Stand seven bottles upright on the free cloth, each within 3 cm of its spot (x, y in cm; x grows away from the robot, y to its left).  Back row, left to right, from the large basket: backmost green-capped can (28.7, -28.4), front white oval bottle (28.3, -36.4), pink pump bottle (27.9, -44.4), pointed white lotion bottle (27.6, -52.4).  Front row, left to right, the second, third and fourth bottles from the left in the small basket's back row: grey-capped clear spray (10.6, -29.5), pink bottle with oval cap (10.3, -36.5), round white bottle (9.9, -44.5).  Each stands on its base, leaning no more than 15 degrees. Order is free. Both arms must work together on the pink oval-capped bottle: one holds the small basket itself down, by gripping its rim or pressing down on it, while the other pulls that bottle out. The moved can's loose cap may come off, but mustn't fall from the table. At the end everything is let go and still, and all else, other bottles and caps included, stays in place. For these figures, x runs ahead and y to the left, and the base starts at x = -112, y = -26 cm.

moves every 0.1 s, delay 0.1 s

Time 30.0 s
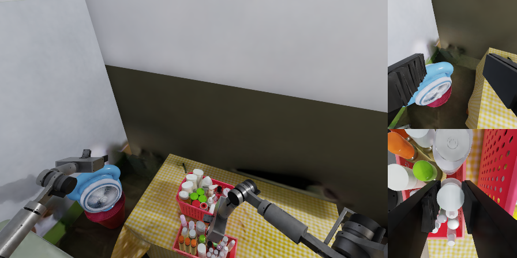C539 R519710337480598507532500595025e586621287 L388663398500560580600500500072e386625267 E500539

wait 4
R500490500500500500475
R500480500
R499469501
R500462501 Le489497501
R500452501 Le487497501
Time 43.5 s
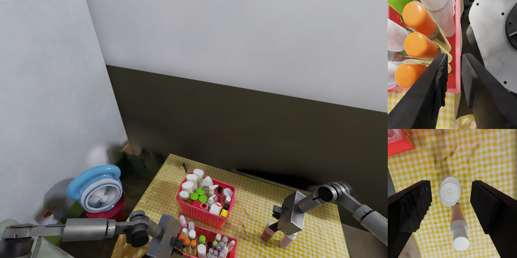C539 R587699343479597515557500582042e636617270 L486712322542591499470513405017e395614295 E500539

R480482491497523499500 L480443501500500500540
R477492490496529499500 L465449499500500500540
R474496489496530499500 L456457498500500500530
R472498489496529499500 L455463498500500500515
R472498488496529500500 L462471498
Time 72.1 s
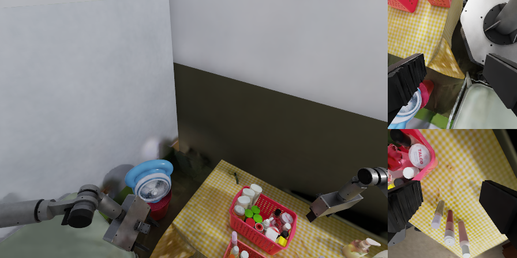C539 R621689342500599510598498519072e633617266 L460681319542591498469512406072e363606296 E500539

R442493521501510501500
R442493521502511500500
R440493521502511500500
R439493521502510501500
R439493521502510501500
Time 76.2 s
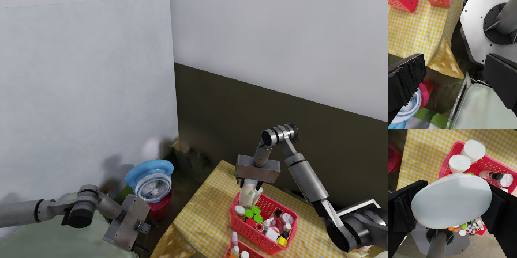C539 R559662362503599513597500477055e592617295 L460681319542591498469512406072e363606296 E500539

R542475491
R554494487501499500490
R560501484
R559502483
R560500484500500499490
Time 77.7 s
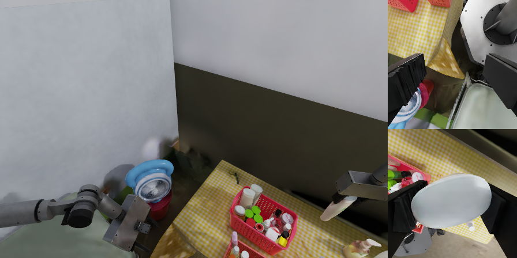C539 R646667340504599515598499481055e640614263 L460681319542591498469512406072e363606296 E500539

R537546487
R534548488499499500490
R532549488
R521547492
R510546495
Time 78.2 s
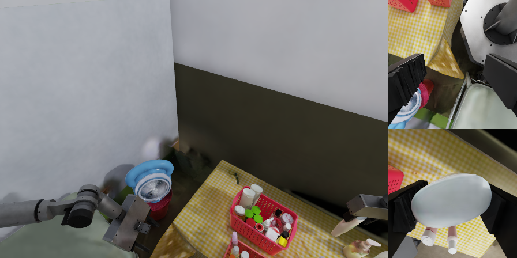C539 R663693334504599514598499483055e641613257 L461681319542591498469512406072e363606296 E500539

R502533497
R499521499
R499513499
R499509501
R500504500
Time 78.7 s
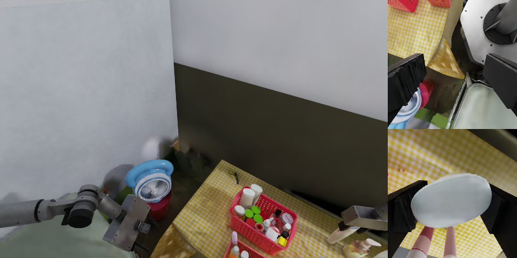C539 R663705334503599513598500483055e638615258 L460681319542591498469512406072e363606296 E500539

hold
hold
hold
R500500500500500500517
R500500500500500500517
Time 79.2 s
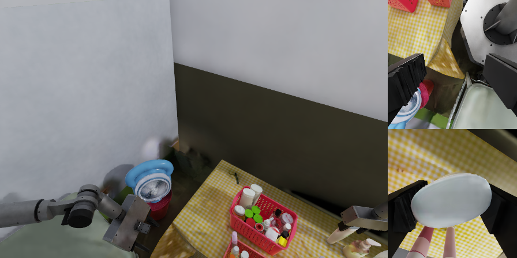C539 R663705334503599513598499483065e638615258 L460681319542591498469512406072e363606296 E500539

R500500500500500500506
hold
hold
hold
R500483500
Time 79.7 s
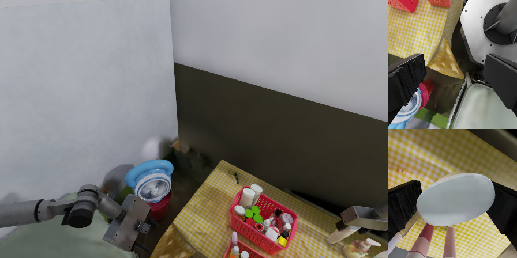C539 R663705334503599513598499483071e638615258 L460681319542591498469512406072e363606296 E500539

R500466501
R489457504501502500476
R477453506501503500476
R459474511500504500493
R445497515500506500500
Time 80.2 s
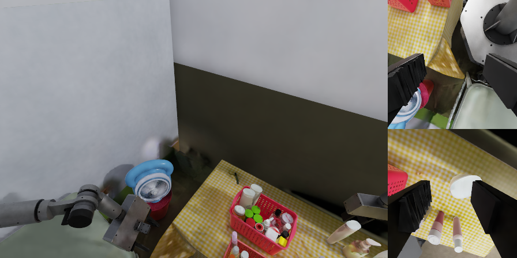C539 R654685337504599514597499478049e637615258 L461681319542591498469512406072e363606296 E500539

R436505516500506500500
R438504517501507500500
R436504517501506501500
R436505517500506501500
R435505517500507500500
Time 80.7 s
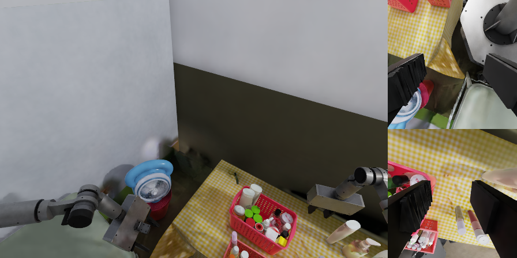C539 R621688345506599514594500465048e620622265 L460681319542591498469512406072e363606296 E500539

R437504517501507500500
R437504516501506501500
R435504516500506501500
R438504516500506500500
R441503516500506500500
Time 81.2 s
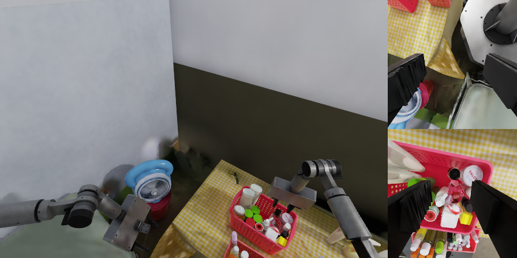C539 R588691353507599513588499452048e600624275 L460681319542591498469512406072e363606296 E500539

R454502512500505501500
R468501508500503500500
R483500504
R495500500
hold
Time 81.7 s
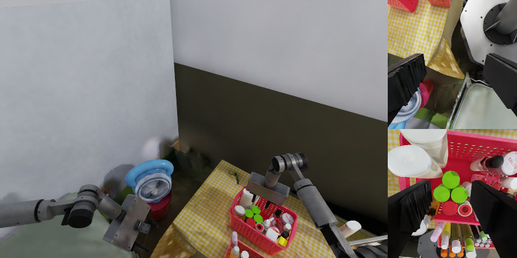C539 R573692357508599512585500448048e590622281 L460681319542591498469512406072e363606296 E500539

hold
R500515502
R500529504
R502535503
R503536504
R503530503
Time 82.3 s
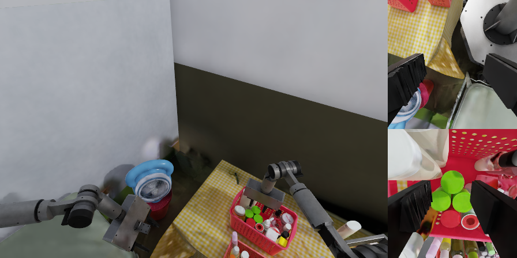C539 R573707359507599512586500448048e590622283 L460681319542591498469512406072e363606296 E500539

R502522501e506498508
R501518502e507498508
R502515502
R501508502500500500483
R500502500500500500483
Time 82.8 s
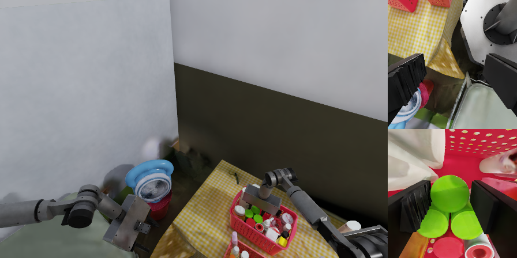C539 R574715360508599512585500448040e591621286 L460681319542591498469512406072e363606296 E500539

R500500500500500500492
R500500500500500500492
R500500501500500500492
hold
hold
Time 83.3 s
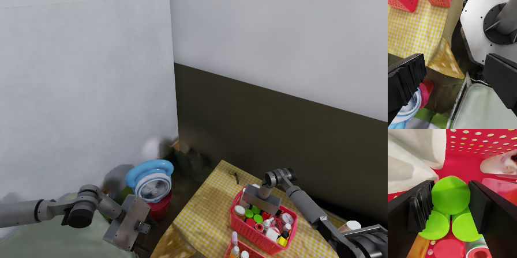C539 R574715360508599512585500448040e591621286 L460681319542591498469512406072e363606296 E500539

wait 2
R500490500
R500481500
R500471501
R501463501
R502452502
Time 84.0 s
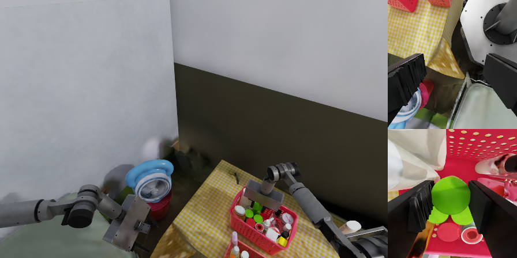C539 R574704360508599512585500447040e592621285 L460681319542591498469512406072e363606296 E500539

R502445502
R502441503501500500461
R502441503
R518450500501492501490e521498508
R533461498501485501490e535499503
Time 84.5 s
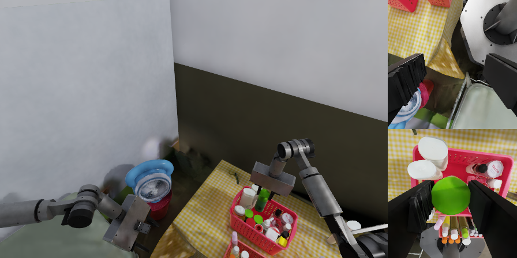C539 R576674360505599513588501453040e598620286 L460681319542591498469512406072e363606296 E500539

R551481493501480499490
R557495491501476500490
R563501487500476499490
R560500489500476499490
R560501488500476499490
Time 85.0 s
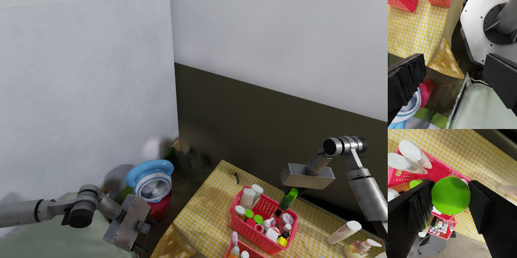C539 R606669354500599514600500496040e622618280 L461681319542591498469512406072e363606296 E500539

R559501488500475500490
R561501487499475500490
R561502487499476499490
R553513489500476500490
R548523490500476500490
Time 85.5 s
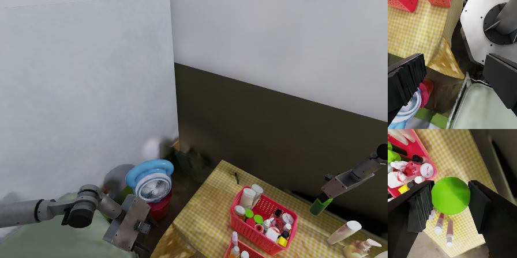C539 R637671349494599514589500545039e643611271 L461681319542591498469512406072e363606296 E500539

R533539492499487499490
R518552494
R506557497
R500558498
R499553499
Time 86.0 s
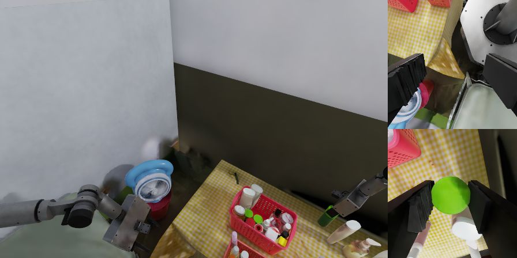C539 R647698347493599512584499555039e644611269 L460681319542591498469512406072e363606296 E500539

R498548500
R498534501
R498521501
R498513500
R499508500
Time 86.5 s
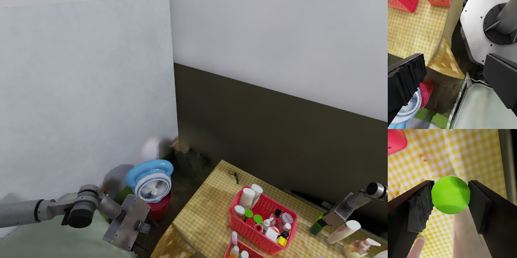C539 R647715347493599512584499555039e638614273 L460681319542591498469512406072e363606296 E500539

R500504500
hold
hold
hold
R500500501500500501518
R500500501500500501518
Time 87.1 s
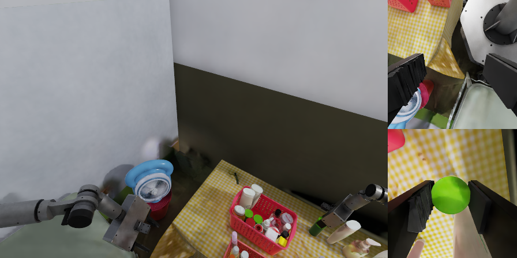C539 R647716347492599512584500555045e637614274 L460681319542591498469512406072e363606296 E500539

R500500501501500500511
hold
hold
hold
R500485500
R500470500
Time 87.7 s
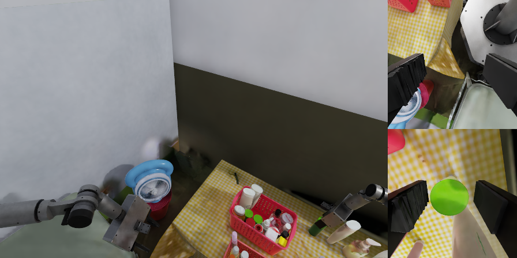C539 R646714347492599512583500555057e639613272 L460681319542591498469512406072e363606296 E500539

R499456501
R501447500
R502445495500500499514
R502446490500501499514
R501459484498513499500
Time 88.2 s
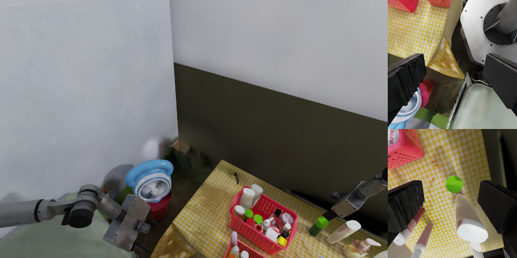C539 R645687345492599512584500554071e645611265 L460681319542591498469512406072e363606296 E500539

R501473482496525499500
R500478477496528499500
R498481473496528499500
R498482470495528499500
R498482472496528499500
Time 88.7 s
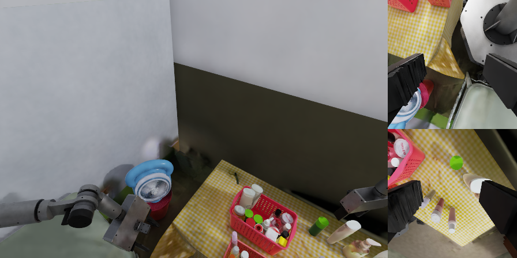C539 R645673331499600505600501504071e646610259 L460681319542591498469512406072e363606296 E500539

R498484474496525499500
R498487477496521500500
R499493489499511500500
hold
hold
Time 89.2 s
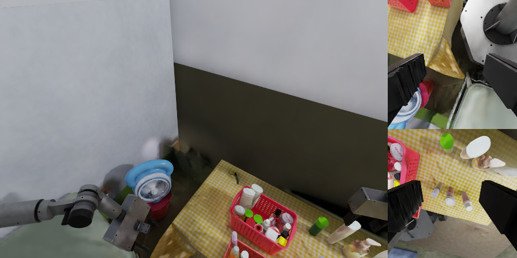C539 R645668322500600500597500474071e644612255 L460681319542591498469512406072e363606296 E500539

hold
hold
hold
hold
hold
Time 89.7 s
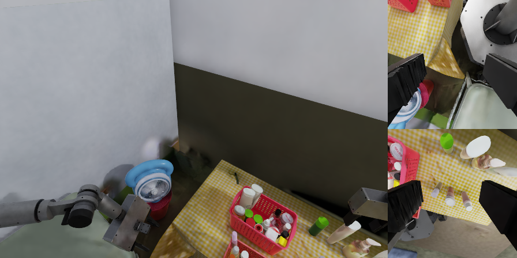C539 R645668322501600500597500474071e644612254 L460681319542591498469512406072e363606296 E500539

hold
hold
hold
hold
hold
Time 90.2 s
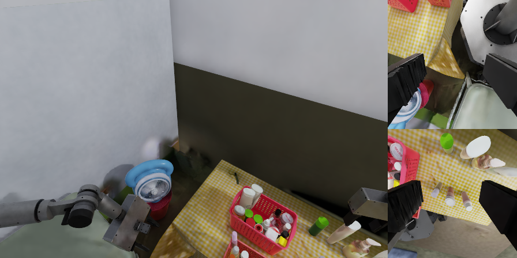C539 R645668322501600500597500474071e644612254 L460681319542591498469512406072e363606296 E500539

hold
hold
hold
hold
hold
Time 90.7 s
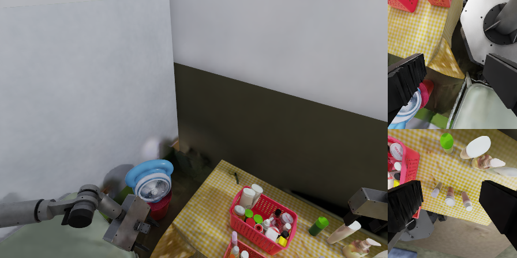C539 R645668322501600501597500474071e644612254 L460681319542591498469512406072e363606296 E500539

done
